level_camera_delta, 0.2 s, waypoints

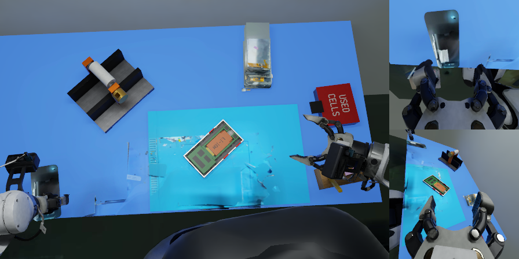R 233 806 194, -89 25 38, 26 -40 88, 92. L -375 946 56, -2 99 16, 99 0 12, 90. Camera 1005, 0 97 25, 100 0 0

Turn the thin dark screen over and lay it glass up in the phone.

R495499504503497500501 L490500496500497500501
